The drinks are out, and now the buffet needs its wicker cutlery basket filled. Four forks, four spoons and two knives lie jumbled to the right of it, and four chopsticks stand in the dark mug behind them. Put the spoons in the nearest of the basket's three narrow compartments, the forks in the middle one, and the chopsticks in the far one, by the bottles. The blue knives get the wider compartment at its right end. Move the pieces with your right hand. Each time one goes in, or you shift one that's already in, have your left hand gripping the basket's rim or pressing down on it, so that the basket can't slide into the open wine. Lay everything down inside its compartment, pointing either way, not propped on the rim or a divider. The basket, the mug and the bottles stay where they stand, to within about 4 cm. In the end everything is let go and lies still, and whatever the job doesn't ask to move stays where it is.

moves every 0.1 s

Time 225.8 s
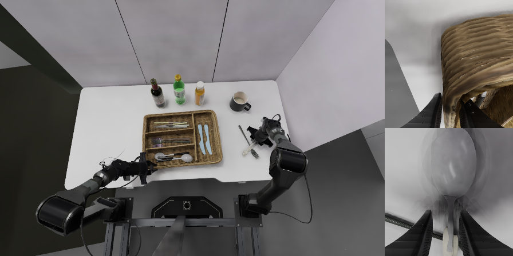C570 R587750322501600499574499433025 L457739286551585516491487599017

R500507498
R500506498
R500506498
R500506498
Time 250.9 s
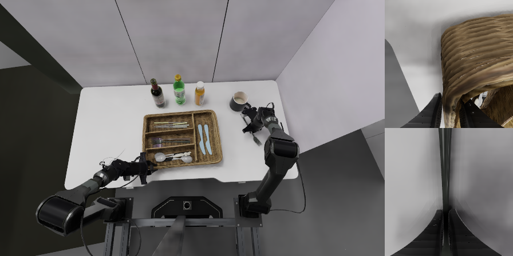C570 R585753338501600500592500539005 L457739286551585516491487599017

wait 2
R500496500
R500491500
R500481501
R500471501
R501459502502500499496
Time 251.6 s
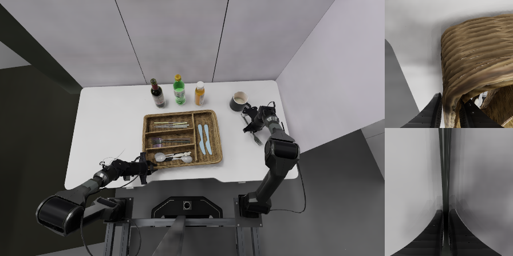C570 R585750337501600498592500539005 L457739286551585516491487599017

R501453503503500499496
R500451502504500499496
R500451501504500499496
R500452501504500499496
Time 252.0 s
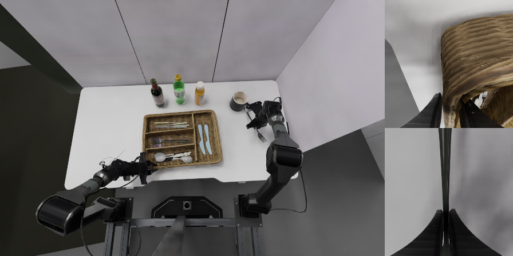C570 R586735338502600502592498538005 L457739286551585516491487599017

R499452501504500499496
R498466501
R498480501
R498490501
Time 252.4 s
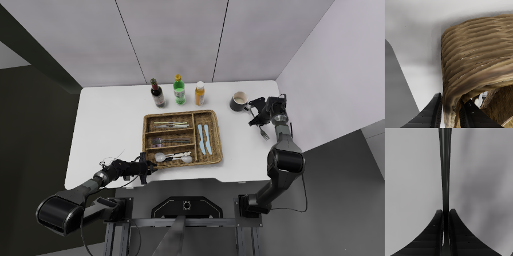C570 R586726338502600504593496538005 L457739286551585516491487599017

R498493501
R498493501
R498493502
R499493502
R499495501
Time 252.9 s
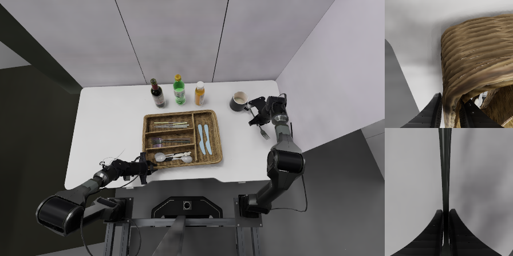C570 R586725338502600504592496538005 L457739286551585516491487599017

R500497500
R500499500
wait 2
R495501500500498501496
R491501499500497501496
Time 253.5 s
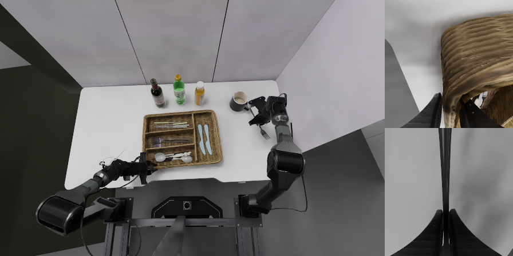C570 R585724338502600505592496538005 L457739286551585516491487599017

R480501497500493501496
R471502495500490501496
R463503493500487501496
R458504492500486501496
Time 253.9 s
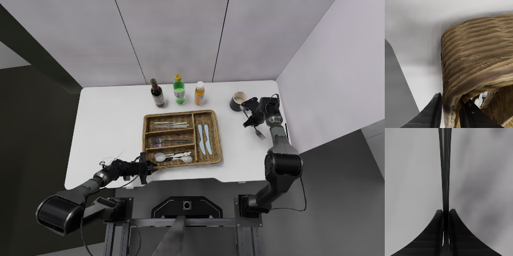C570 R576723337502600505588496548005 L457739286551585516491487599017

R457505494500485501496
R456505494501485501496
R456505494501485501496
R456505494501485502496
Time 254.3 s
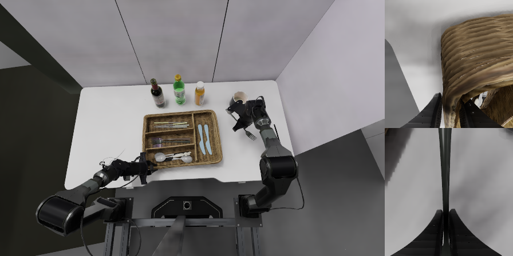C570 R562724335501600505578496563005 L457739286551585516491487599017

R456504494501485502496
R456504494501485502496
R456505493501485501496
R455505493501485501496
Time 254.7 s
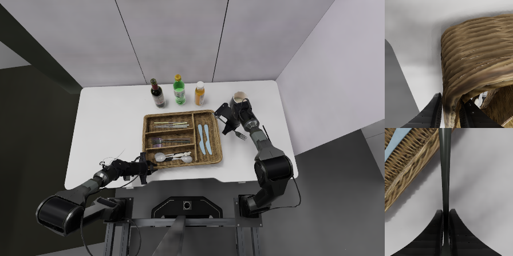C570 R548724333499600507566495575005 L457739286551585516491487599017

R456505493501486502496
R456505493501486502496
R456506494501485501496
R455506495501485501496
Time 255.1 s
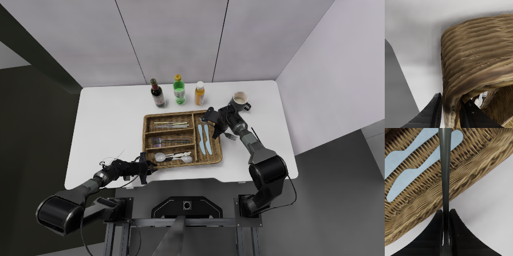C570 R534724330498600508552495585005 L457739286551585516491487599017

R455506496501485501496
R455506497501485501496
R455506497501485501496
R455506496501485501496
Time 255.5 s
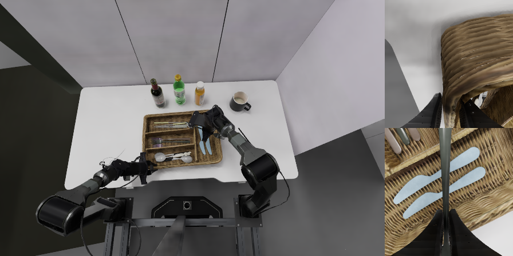C570 R521724328496600509539494592005 L457739286551585516491487599017

R456506495501485501496
R456506494501485501496
R456506494501485501496
R456507494500485500496
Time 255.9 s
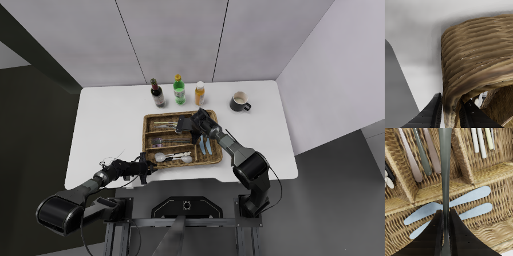C570 R505725326493599511521491597005 L457739286551585516491487599017

R457507494500485500496
R457507493500485500496
R458507492500485500496
R457506492501485499496
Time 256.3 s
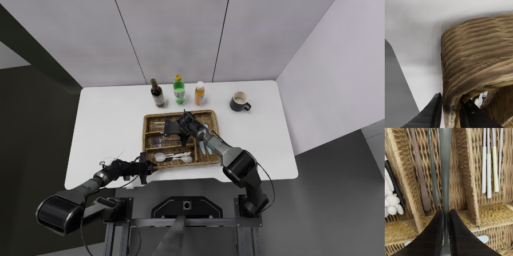C570 R490725325491599511504489599005 L457739286551585516491487599017

R459508493500486499496
R461510493500486499496
R470518494499489498496
R477525495499491498496
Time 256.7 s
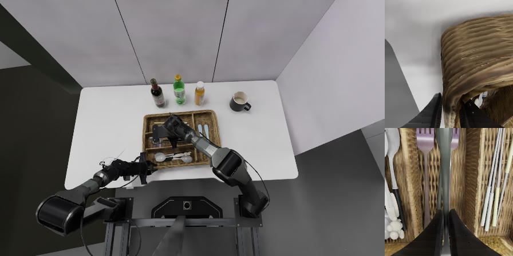C570 R478728322490599511490488599005 L457739286551585516491487599017

R487533497497495496496
R494535499496497496496
R498533500496499496496
R499522500497499497496
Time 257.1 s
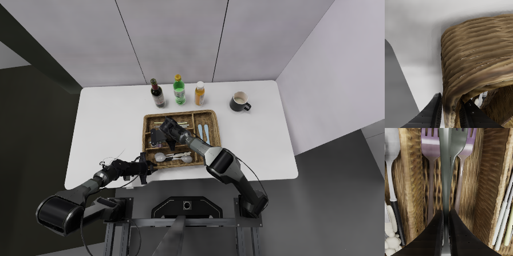C570 R476737321494600507487493599005 L457739286551585516491487599017

R499518501
R499516501
R499517500
R499518500
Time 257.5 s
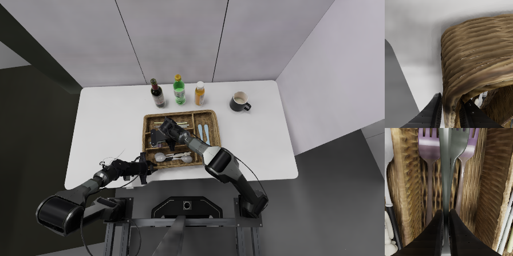C570 R475740322494600506487493599005 L457739286551585516491487599017

R500519500
R501519499
R501519499
R501519499
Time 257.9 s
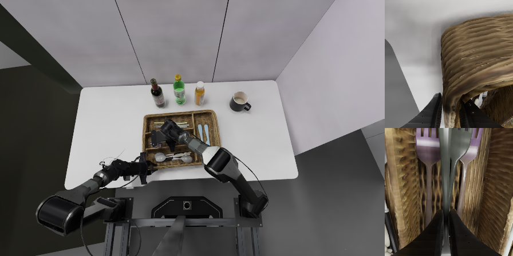C570 R475743322494600506486493599005 L457739286551585516491487599017

R501516499
R501513499
R502510499
R501509499
R502509499
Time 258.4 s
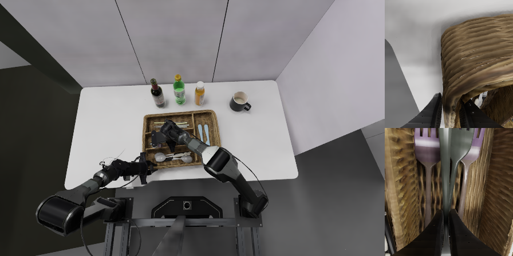C570 R475745322494600506486493599005 L457739286551585516491487599017

R501509499
R501508499
R501505500
R501502500
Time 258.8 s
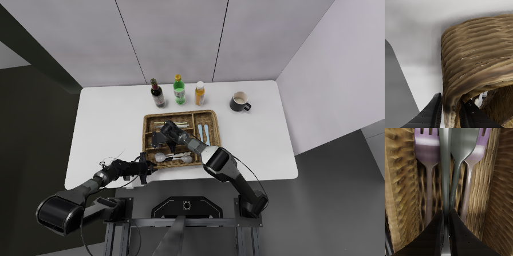C570 R475747321495600506486494599005 L457739286551585516491487599017

hold
hold
R500500500500500500516
R500500500500500500516
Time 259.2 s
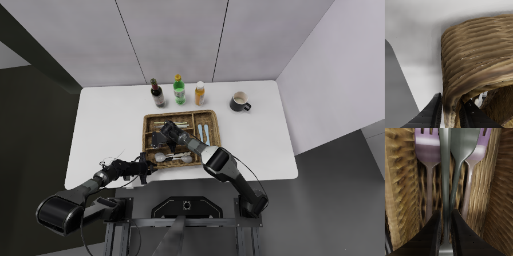C570 R475747321495600506486494599009 L457739286551585516491487599017

R500500500500500500510
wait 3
R500495500
R500491500
R500481500
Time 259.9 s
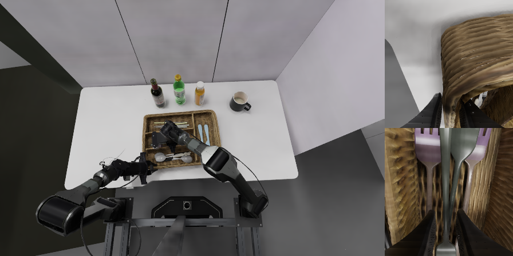C570 R476747321495600506486494599019 L457739286551585516491487599017

R500470500501500501500
R501459501502500503500
R501453501503501504500
R507457501503502504500
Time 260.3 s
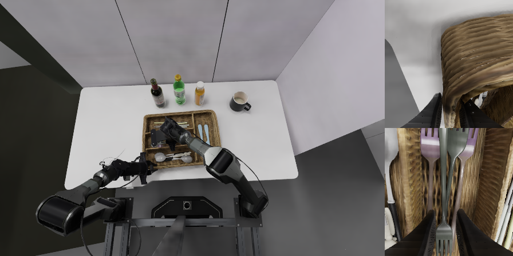C570 R476736321493599508486491599019 L457739286551585516491487599017

R514463500503504504500
R526474500501506502500
R536485500499508501500
R541491501498510500500
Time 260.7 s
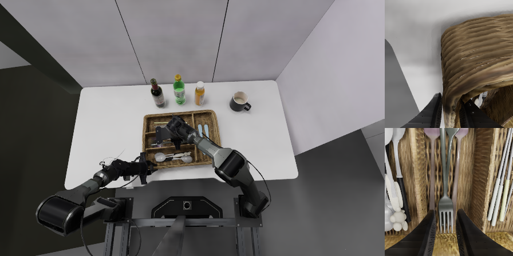C570 R484729321492599509490490599019 L457739286551585516491487599017

R541493501498511500500
R540492501499511501500
R540492501499511501500
R540492501499511501500
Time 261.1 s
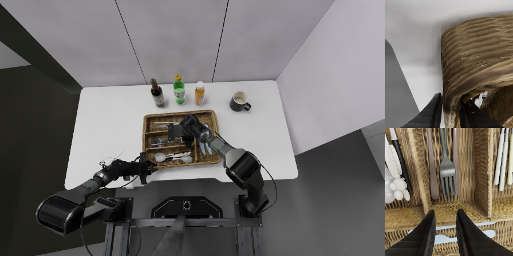C570 R498727322494600508501492600019 L457739286551585516491487599017

R541493501498511500500
R541493500498511500500
R541493500498511500500
R541493500499511500500
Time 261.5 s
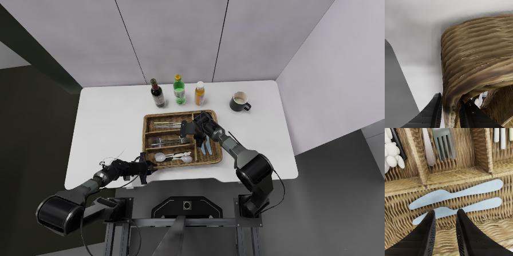C570 R512725322496600506512494599019 L457739286551585516491487599017

R541493500499511501500
R541494500499510500500
R541494500499510500500
R541494500499510500500
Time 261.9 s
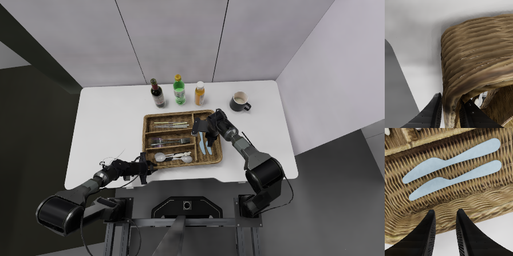C570 R526724322497600505524496597019 L457739286551585516491487599017

R542494500499510500500
R542494499498510499500
R542494498498509499500
R528495498498506499500
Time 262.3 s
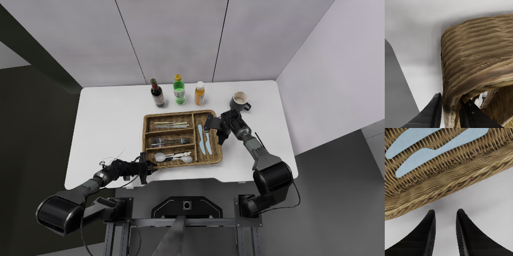C570 R539722324498600505535496594019 L457739286551585516491487599017

R527496496498505499500
R527496496498505499500
R527496496498506499500
R519497496498504499500
